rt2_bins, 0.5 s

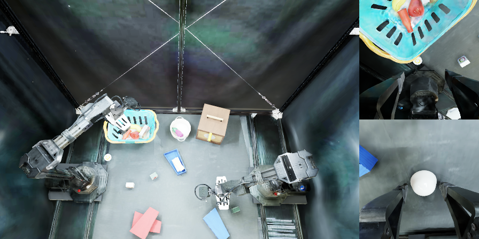R -56 -227 17, 0 -8 -100, 100 1 0, 47. L 205 285 252, -4 2 -100, -66 -75 1, 62. Camera -222 7 1252, 43 -1 -90, 1 -100 2

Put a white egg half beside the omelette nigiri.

0 128 129 128 128 128 128 157 128 128 128 128 128 128 1
